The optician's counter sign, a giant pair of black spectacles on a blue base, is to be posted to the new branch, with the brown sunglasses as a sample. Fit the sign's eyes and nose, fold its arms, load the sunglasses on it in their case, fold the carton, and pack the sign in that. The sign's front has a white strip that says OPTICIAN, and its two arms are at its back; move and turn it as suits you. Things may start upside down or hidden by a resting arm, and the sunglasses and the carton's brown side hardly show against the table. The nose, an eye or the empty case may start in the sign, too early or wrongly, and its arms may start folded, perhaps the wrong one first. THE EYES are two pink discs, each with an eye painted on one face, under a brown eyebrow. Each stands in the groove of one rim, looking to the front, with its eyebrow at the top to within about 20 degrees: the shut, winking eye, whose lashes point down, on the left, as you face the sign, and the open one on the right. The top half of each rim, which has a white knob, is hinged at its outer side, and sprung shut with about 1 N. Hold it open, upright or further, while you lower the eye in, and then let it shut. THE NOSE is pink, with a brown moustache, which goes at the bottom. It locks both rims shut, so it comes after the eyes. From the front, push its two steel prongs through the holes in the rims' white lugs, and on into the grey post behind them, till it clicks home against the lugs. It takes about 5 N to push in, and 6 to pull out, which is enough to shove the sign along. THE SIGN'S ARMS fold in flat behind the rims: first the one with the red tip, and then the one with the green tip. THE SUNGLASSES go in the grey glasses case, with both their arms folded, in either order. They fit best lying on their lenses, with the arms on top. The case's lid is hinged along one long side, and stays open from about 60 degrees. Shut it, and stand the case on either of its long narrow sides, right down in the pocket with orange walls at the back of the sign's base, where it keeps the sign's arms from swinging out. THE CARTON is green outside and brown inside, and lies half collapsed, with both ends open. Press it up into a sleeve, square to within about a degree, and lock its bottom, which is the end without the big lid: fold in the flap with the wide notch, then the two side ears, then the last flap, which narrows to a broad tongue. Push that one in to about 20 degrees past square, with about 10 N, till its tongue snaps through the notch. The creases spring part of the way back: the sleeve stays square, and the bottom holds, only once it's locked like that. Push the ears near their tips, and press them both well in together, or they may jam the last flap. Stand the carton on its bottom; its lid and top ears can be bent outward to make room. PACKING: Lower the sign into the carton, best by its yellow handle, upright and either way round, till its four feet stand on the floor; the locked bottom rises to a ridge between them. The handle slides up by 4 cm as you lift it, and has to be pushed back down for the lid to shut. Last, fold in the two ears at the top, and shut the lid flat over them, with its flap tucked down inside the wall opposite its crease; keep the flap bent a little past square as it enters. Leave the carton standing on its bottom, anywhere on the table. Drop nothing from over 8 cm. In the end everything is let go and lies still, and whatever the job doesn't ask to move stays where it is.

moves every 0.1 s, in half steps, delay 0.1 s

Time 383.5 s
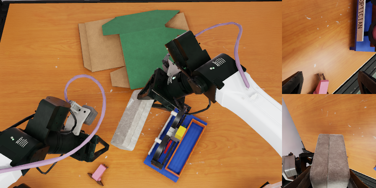C567 R501666313433574500571564472036 L471684289558580515578451461069

R542468449497518492490 L484518477494508534500
R543462447499518493490 L479518478493506536494
R546466446498520490490 L477518477494506539494
R555464439497524488490 L481516470494510543500
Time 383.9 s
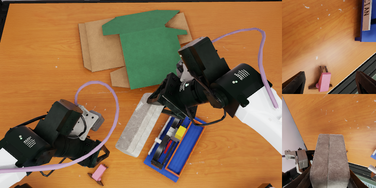C567 R507658307435575507569563466036 L471686286549587510580460456063

R545472448498518490490 L480514476495506537500
R549470448498518490490 L476516476494504539493
R553472449499520488490 L474516475493502541493
R557468446499522487490 L477516472493506545500
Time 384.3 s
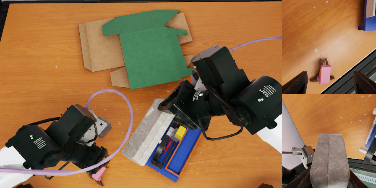C567 R514651300439578514568561459036 L471687281537593505581471448055

R569472443501522483490 L475516467493508550494
R581480446500520480490 L472516466494508552494
R573494458498518479490 L469514471496506549500
R577518464496512474490 L468512477498504543500
